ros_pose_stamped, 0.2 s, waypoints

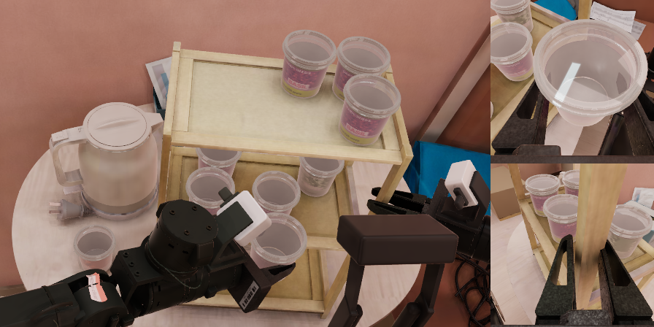R 215 -117 325, 58 80 -13, 81 -59 1, 21. L 143 43 323, 42 -84 -35, -90 -44 0, 57. Camera -250 218 954, 64 -19 -75, -14 -98 13
right_pose: {position: {x: 0.2148, y: -0.1166, z: 0.3249}, orientation: {x: -0.669, y: -0.343, z: -0.589, w: 0.297}}
right_gripper: {position: 0.0211}
left_pose: {position: {x: 0.1430, y: 0.0428, z: 0.3231}, orientation: {x: 0.698, y: -0.433, z: 0.485, w: 0.300}}
left_gripper: {position: 0.0570}

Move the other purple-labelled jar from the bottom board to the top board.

right_pose: {position: {x: 0.2150, y: -0.1172, z: 0.3253}, orientation: {x: -0.672, y: -0.339, z: -0.588, w: 0.295}}
right_gripper: {position: 0.0122}
left_pose: {position: {x: 0.1444, y: 0.0527, z: 0.3731}, orientation: {x: 0.695, y: -0.431, z: 0.490, w: 0.302}}
left_gripper: {position: 0.0470}
